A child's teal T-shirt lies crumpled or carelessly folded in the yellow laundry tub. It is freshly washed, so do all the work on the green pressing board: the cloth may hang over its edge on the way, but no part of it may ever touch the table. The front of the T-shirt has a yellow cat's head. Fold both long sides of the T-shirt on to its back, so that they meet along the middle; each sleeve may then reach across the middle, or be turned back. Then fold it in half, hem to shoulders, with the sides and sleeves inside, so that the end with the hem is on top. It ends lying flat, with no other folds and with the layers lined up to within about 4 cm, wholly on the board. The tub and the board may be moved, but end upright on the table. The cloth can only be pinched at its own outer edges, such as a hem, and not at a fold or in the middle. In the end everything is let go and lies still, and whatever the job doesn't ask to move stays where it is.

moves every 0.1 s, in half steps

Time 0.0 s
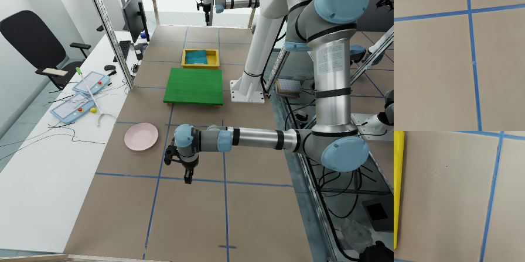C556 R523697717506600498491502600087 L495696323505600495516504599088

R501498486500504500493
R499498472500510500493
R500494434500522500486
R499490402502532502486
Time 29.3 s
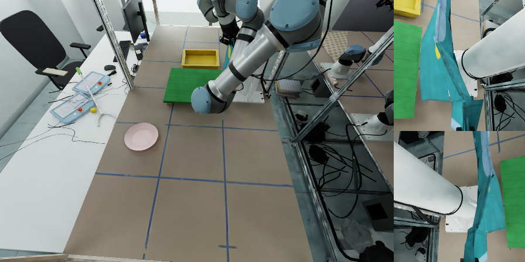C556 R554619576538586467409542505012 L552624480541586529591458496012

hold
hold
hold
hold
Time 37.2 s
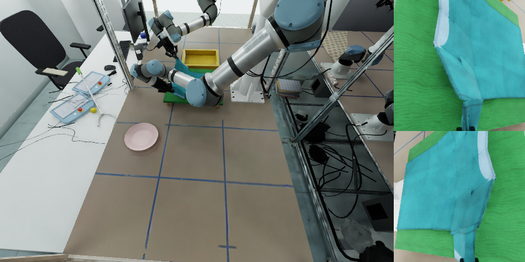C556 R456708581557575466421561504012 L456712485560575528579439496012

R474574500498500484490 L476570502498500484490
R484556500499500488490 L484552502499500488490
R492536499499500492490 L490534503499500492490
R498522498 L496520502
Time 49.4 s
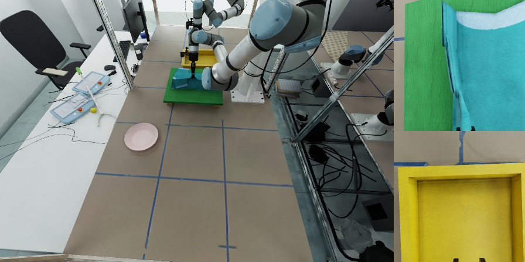C556 R499705635500600500505500600027 L492713527498588452502548588012

L504566538464500499490
L502556524476500500490
L501536514484500500490
L501522508492500501490
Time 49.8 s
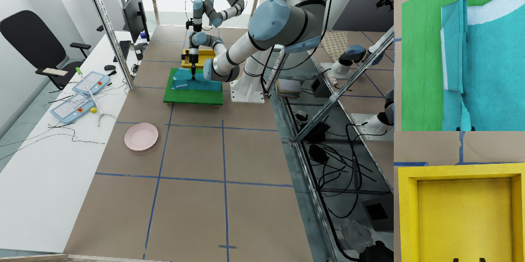C556 R499705635500600500505500600027 L492722531498580440502560580012

L500512504
L500506502
hold
hold
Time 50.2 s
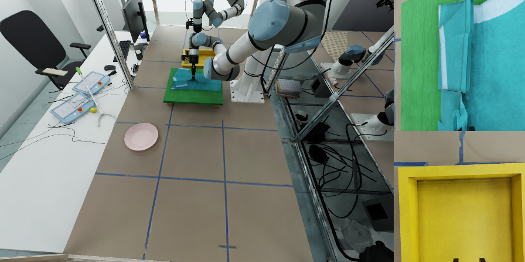C556 R499705635500600500505500600027 L492723531498579439502561579012

hold
hold
hold
hold
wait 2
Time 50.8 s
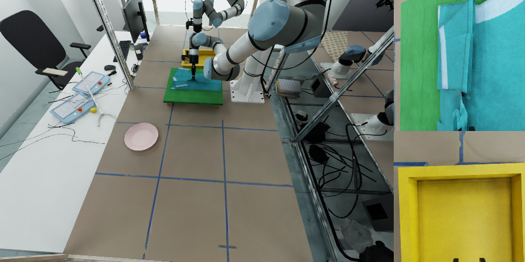C556 R499705635500600500505500600027 L492723531498579439502561579012

L500500500500500500518
L500500500500500500518
L500500500500500500518
L500500500500500500518
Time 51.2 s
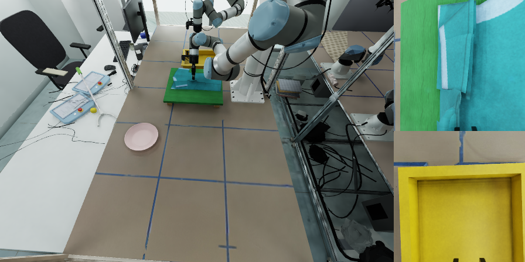C556 R499705635500600500505500600027 L492723531498579439502561579016

L500500500500500500514
hold
hold
hold
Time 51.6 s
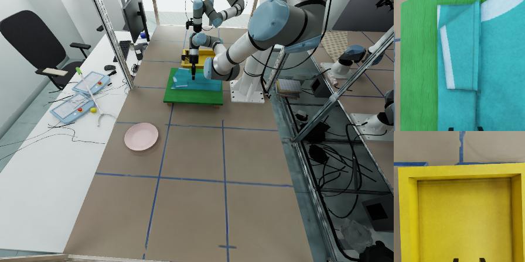C556 R499705635500600500505500600027 L492723531498579439502561579030

hold
hold
hold
hold
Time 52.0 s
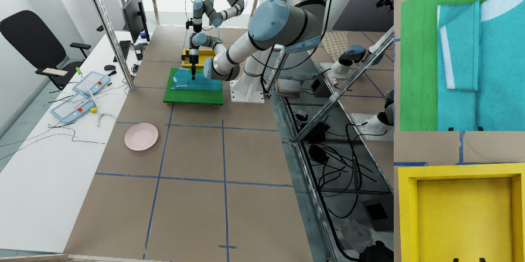C556 R499705635500600500505500600027 L492723531498579439502561579030

L500490504500500500495
L501480508500500500495
R500504484 L500458502
R499508470 L500440496504500500514
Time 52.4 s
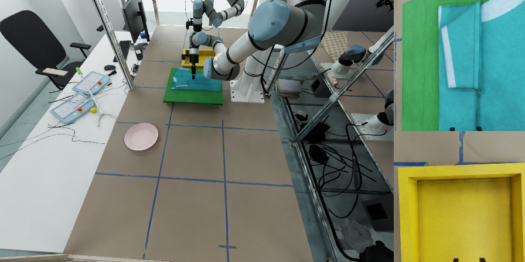C556 R499705634500600500505500600027 L493721532498579439502561579026

R497518430 L498430456512500499500
R496526396 L494428418518500498505
R494538354 L494442354526500500505
R493546320 L491454306534502499495
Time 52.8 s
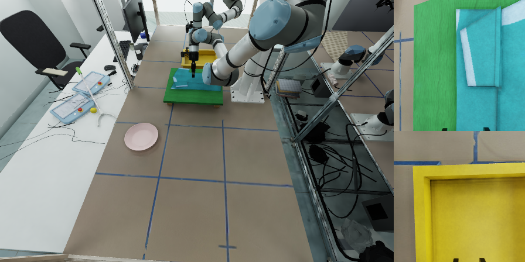C556 R498707623500600500505500600027 L492713524498583444503556583040

R493552298 L492466270538502498486
R493556284500502500500 L492472246542502498495
R495558275 L493474235544502498500
R494558274 L494476231546502498500
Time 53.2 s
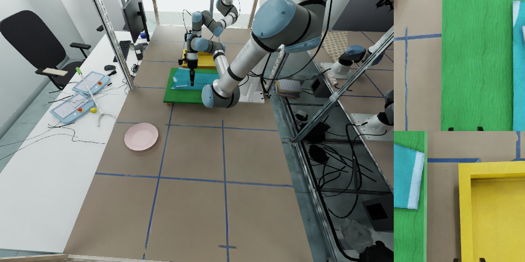C556 R497713602500600500505500600027 L491710499499590457503543590030

R495554285 L494474229546502498500
R497550299500504500500 L496474229546502500500
R497540340 L496474229546500500500
R498532374 L496474229546500500500
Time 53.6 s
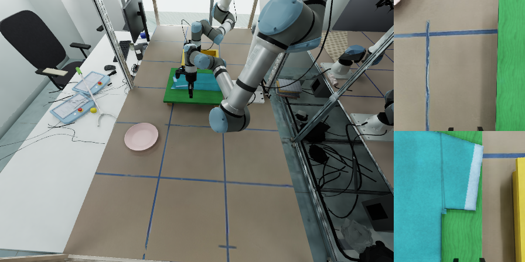C556 R497719577500600500506500600027 L490708467499597475504525597030

R500522418 L498474247544500498500
R499514450 L498476265540502498500
R499508472 L500480313532502499500
R500504484 L500484353526502500500
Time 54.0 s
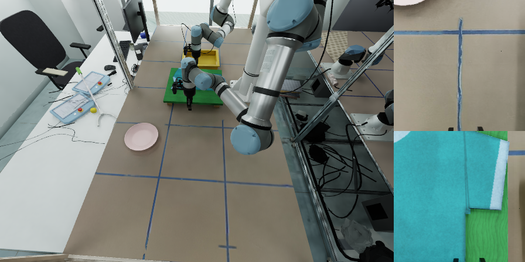C556 R497722567500600500507500600027 L489706435500600494505506600030

R499502492 L501488403516502500500
R499500494 L500492442510500501500
L501494468
L500496484
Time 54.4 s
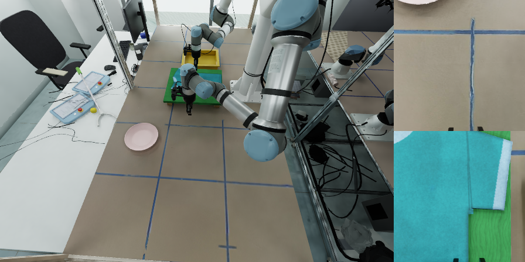C556 R497722566500600500507500600027 L489705426500600500505500600030

L501498492
L499498494
hold
hold
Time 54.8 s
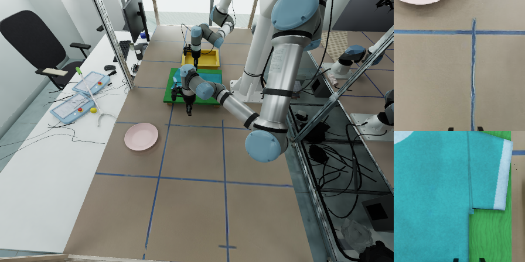C556 R496722566500600500507500600027 L489704425500600500505500600030

hold
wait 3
R494510501500500500505
R488520499500500500505
R484538498500500500505
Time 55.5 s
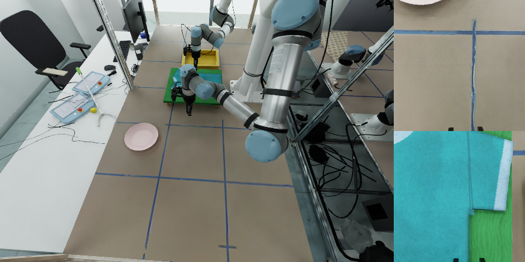C556 R496723566500600500507500600028 L489704425500600500505500600030

R478550498500500500506
R482548496
R488542497
R494530497500500500467
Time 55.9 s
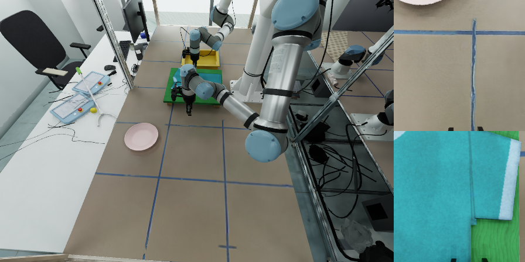C556 R494729566500600500507500600032 L489704425500600500505500600030

R498518498500500500467
R498510498500500500467
R500506498
R500502498500500500476
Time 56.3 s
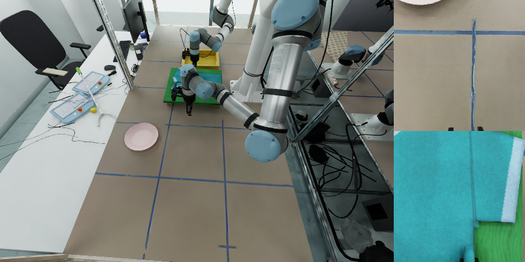C556 R494730566500600500507500600012 L489704425500600500505500600030

R500502498500500500488
R500500498500500500488
R500500498500500500488
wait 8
R500490498
R500480496
R499454488
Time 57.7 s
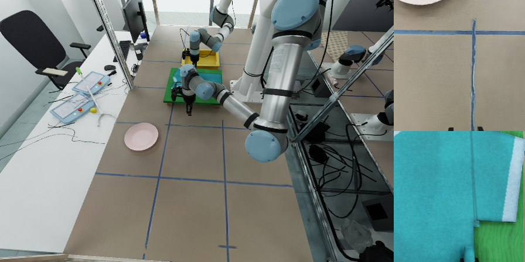C556 R494730565500600500507500600012 L489704425500600500505500600030

R498430480
R495406464506500499490
R493390450512498499490
R493390428522498498490
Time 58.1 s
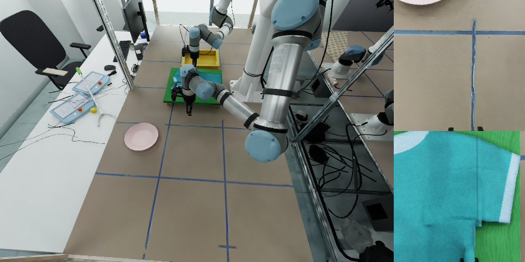C556 R494722563500600502507498600012 L489704425500600500505500600030

R492394412532498499490
R490414394544498498490
R493436382552500497490
R494468376562500496490
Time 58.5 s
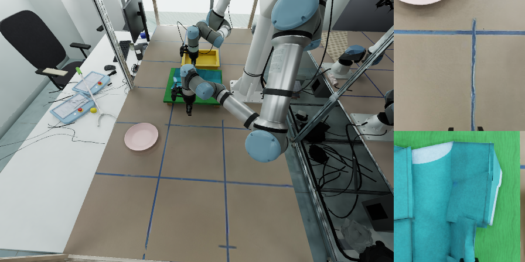C556 R492710550501598519507481598012 L489704425500600500505500600030

R494496374568500495490
R495530386568498495490
R496554398566498496490
R499570422556498497490
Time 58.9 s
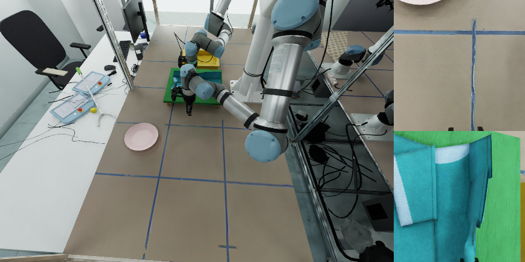C556 R491713536503589545506455589012 L489704425500600500505500600030

R500576442548500495490
R502566462534500497490
R502556476524500498490
R501536486514500499490
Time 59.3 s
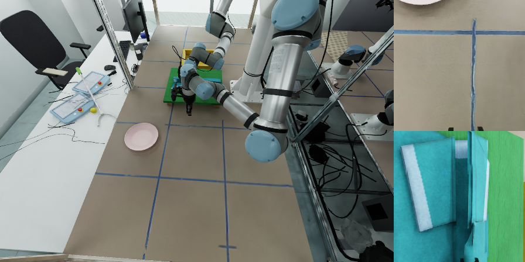C556 R491721530504580559505441580012 L489704425500600500505500600030

R501522492508500499490
R500512496
R502508498
R502504498
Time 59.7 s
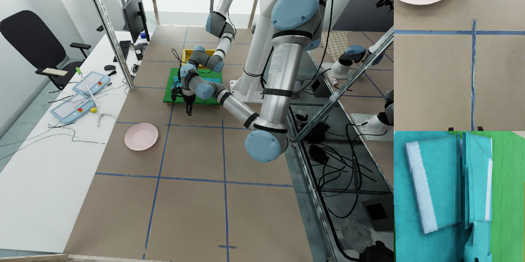C556 R491723530505579561505438579012 L489704425500600500505500600030

hold
hold
hold
hold
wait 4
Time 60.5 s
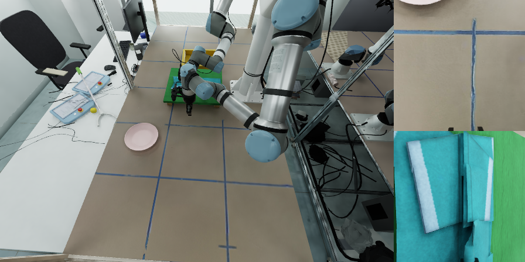C556 R491723530504579561505438579012 L489704425500600500505500600030

R500500500500500500518
R500500500500500500518
R500500500500500500518
R500500500500500500518
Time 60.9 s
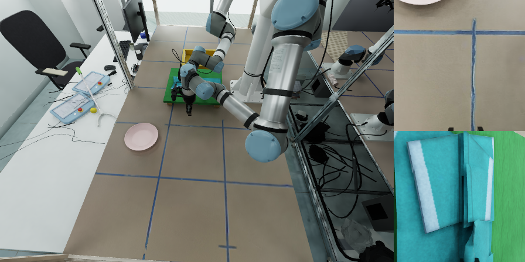C556 R491723529504579561505439579013 L489704425500600500505500600030

R500500502500500500516
hold
hold
hold
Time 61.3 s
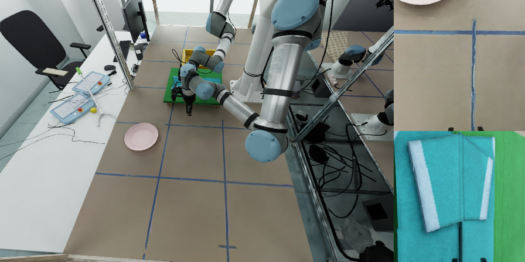C556 R491723529504579561505439579030 L489704425500600500505500600030

hold
hold
hold
hold
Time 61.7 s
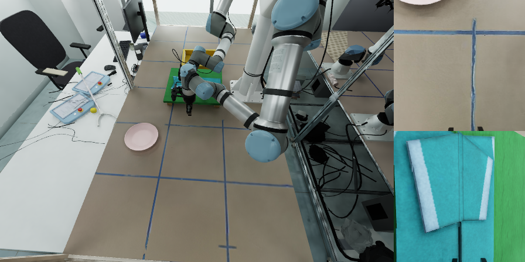C556 R491723530505579561505439579030 L489704425500600500505500600030

R498490496500500500495
R497480492500500500495
R498458496 L509502515500494498500
R498438500496500500514 L517504529502488498500
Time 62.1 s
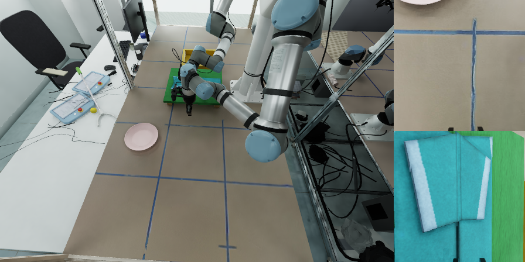C556 R491721530505579562505438578026 L489704425500600500504500600030

R501428536488498501500 L538510565504472496500
R505426574482498502505 L560514601505460493500
R509442638474498502505 L584518641507442491500
R514452686466498501500 L601522671509428491500
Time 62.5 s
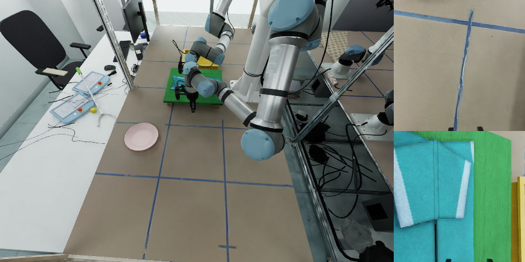C556 R492713537504583556505444583040 L495706435502600502488498599030

R517464723460498502486 L615524692511420489500
R520470745456498502493 L622526705513414489500
R523472757454498502500 L627526711513410487500
R523474761454498502500 L627526715513410487500
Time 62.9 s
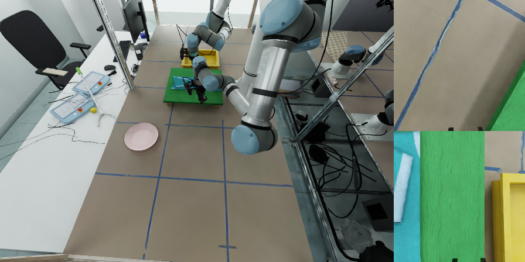C556 R493710566503591541506459591029 L509709459505600508454495589030

R523474763454498502500 L629526715513408487500
R523474763454498502500 L629528717513408487500
R523474763454498502500 L629528717513408487500
R525472761454498504500 L629528715513408487500
